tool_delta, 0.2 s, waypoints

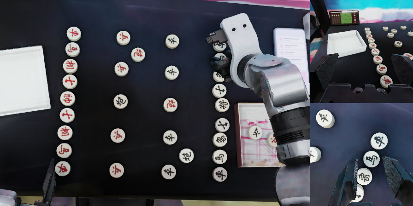R 204 675 226, -18 88 45, 93 0 37, 35. L -138 609 27, 15 29 94, 99 1 -16, 82. Camera 701, 11 97 20, 99 -11 0

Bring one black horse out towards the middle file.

R500503499499500502501 L500500500
